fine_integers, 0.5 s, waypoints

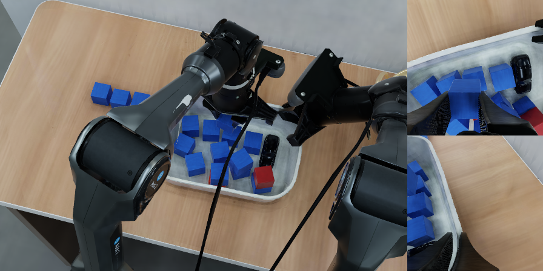R 379 -51 68, 15 66 -73, 94 -33 -11, 10. L 331 47 90, 2 0 -100, -22 -98 0, 29. Camera -115 -28 959, 41 11 -90, 26 -97 0
37937,-5053,6825,-21005,-14169,-7302,975,33067,4689,9002,-31199,3475,-296,2934

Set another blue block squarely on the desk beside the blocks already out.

37935,-5055,6826,-20998,-14196,-7282,522,31620,23687,9449,-31261,228,-123,0
